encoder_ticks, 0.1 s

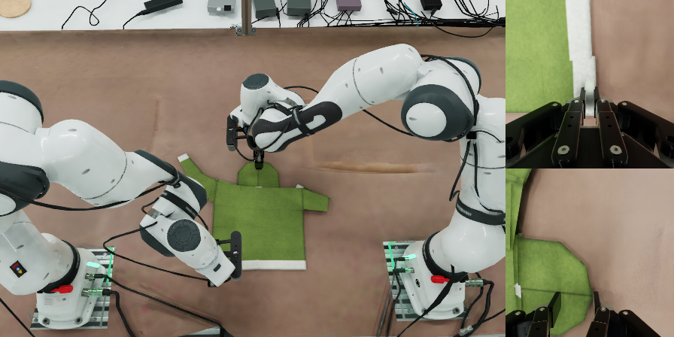R joints 30 38 25 -106 -14 133 -28, 349 -29 25, -16 -2 -99, 99 -2 -16, 43. L joints -46 13 -34 -155 46 171 -35, -2 99 24, 0 -15 -99, -100 2 0, 12. Camera -233 20 1125, 45 -2 -89, -3 -100 1
2388,2482,2327,841,1887,3564,1729,43,1524,2199,1661,290,2574,3998,1653,12

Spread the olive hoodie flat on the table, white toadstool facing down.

2392,2494,2320,842,1879,3588,1732,42,1524,2199,1661,290,2574,3998,1653,0
